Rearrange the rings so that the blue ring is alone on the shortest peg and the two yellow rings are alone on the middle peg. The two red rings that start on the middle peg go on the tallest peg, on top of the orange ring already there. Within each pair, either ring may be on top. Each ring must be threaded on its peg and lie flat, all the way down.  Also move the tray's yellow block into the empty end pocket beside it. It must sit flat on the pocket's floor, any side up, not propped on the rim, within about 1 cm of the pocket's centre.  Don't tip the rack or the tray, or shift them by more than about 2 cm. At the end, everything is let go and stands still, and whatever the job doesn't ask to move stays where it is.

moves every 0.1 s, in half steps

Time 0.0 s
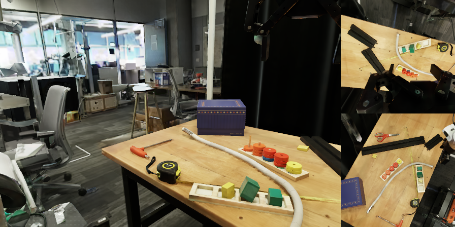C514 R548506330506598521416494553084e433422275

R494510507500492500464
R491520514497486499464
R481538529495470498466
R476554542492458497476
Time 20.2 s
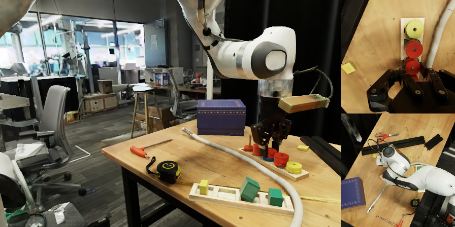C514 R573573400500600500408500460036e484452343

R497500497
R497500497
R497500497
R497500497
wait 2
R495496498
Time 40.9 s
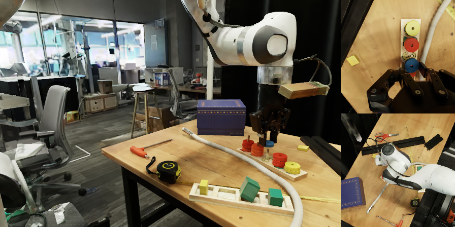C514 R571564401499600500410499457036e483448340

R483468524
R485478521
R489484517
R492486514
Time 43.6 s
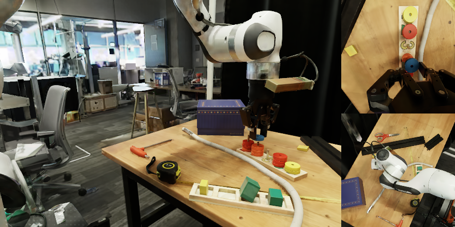C514 R567563408499600498409498458036e481448342

R504510505
R505506507
R507504508
R507504508
R507504508
R507504506
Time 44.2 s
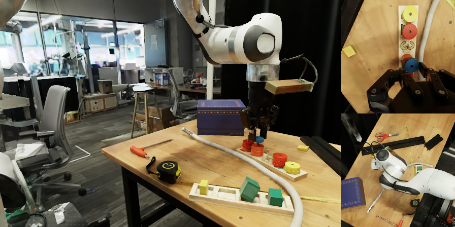C514 R567564408499600498409498458036e481449342

R507504506
R504504505
R501504504
R501504502
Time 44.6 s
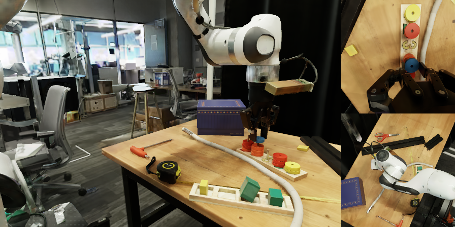C514 R568564409500600499409500458036e481449343

hold
R499502498
R497502499
R497502499
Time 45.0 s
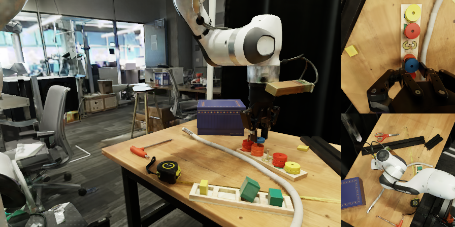C514 R568565409500600499409500458036e482449343

R496504500
R497504499
R497504499
R497504499
R497504499
R497504499
R497504499
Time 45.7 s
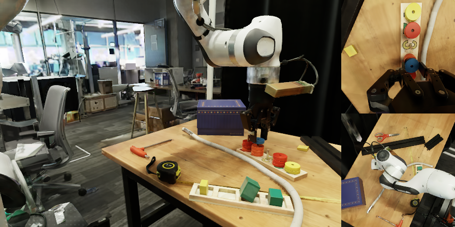C514 R568565409500600500409500459036e482450343

R497504499
R499504498
R499504498
R499504498
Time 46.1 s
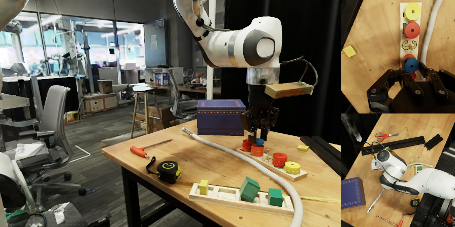C514 R568566409500600500409500459036e482450343

R500506500
R500504500
hold
hold
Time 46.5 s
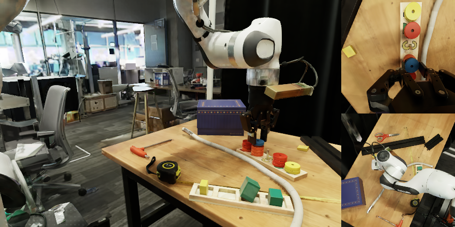C514 R568567409500600500409500459036e482450343

hold
R500502500
R500506500
R504508500
R509510501
R509506501
R507504502
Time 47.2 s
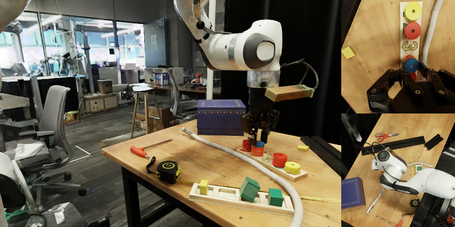C514 R568568408500600499409500459036e482450343

R506500504
R506500504
R506500504500498500526
R506500504500498500526
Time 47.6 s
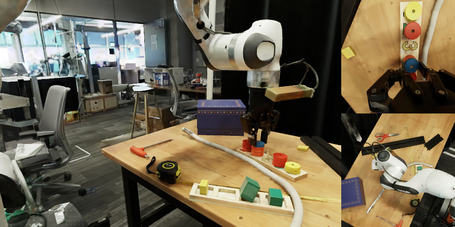C514 R568568408500600500409500459036e482450343

R506500504500498500526
R506500504500498500519
R503500503500498500511
hold
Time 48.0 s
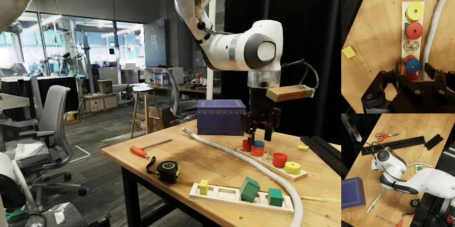C514 R569568409500600500409500458061e483451343

hold
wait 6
R502490493
R504482488
R514484458
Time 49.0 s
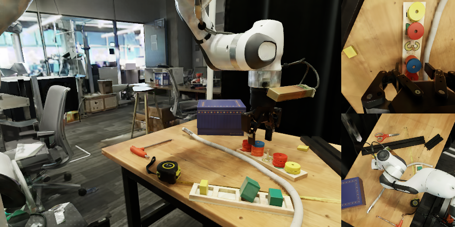C514 R570568409500600500409500458061e483451343

R524486430
R532490401
R534492384
R530494379
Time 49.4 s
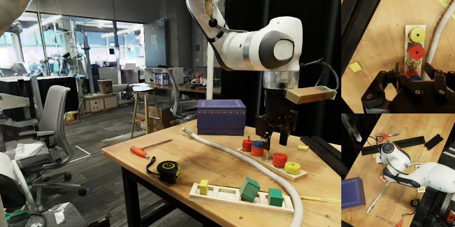C514 R577568396499600499409499458061e486450339

R525492383
R513492407
R505492429
R493492460
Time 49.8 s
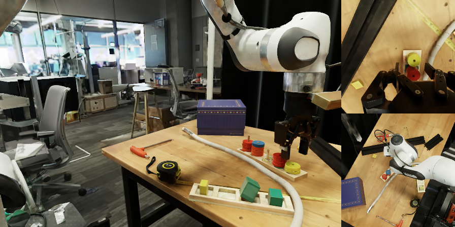C514 R582568383498600499409498458061e488448335

R486490482
R484490491
R484490493
R484492493
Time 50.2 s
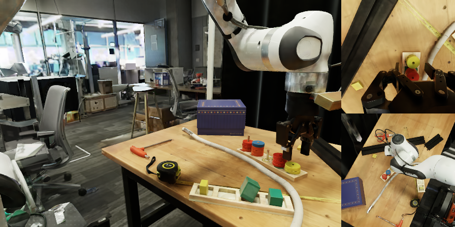C514 R582568382499600499409498458061e488447334

R484492493
R484494493
R487496494
R493498494
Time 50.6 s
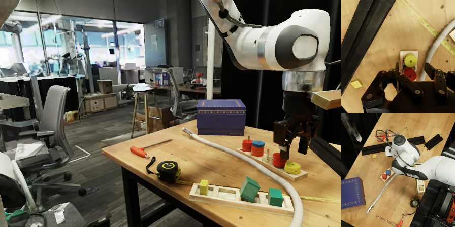C514 R580567381500600500409500458061e487446333

R499500496
R503502497
R504502500
R504502500
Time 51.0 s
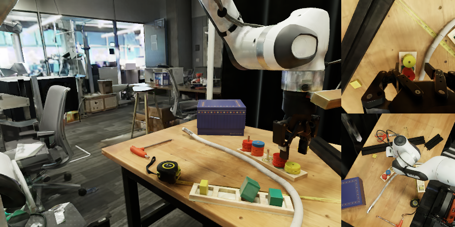C514 R580567381500600500409500458061e486445333

R505502502
R503502503
R503502503
R503502503
R505502502
R504502500
R504502500
R504512500
R505520502
R505530502
R503534503
R503532503
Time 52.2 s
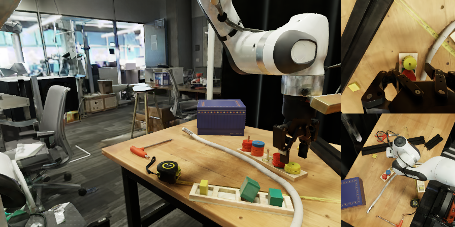C514 R580570380500600499409500458061e487446334

R501530504
R502522506
R500518506
R501518508
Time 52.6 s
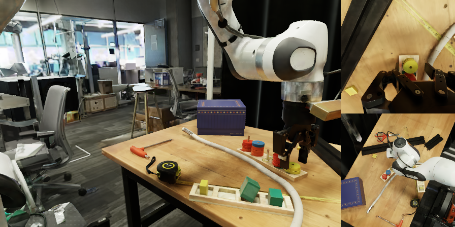C514 R580573380500600499409500458061e488448335

R501520508
R501518508
R501514508
R501508508
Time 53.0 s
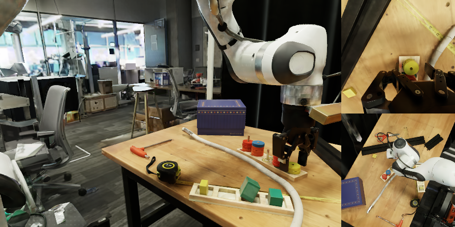C514 R580575380500600498409500458061e488448335

R501504508
R501502508
R502502506
R503502503503500501460
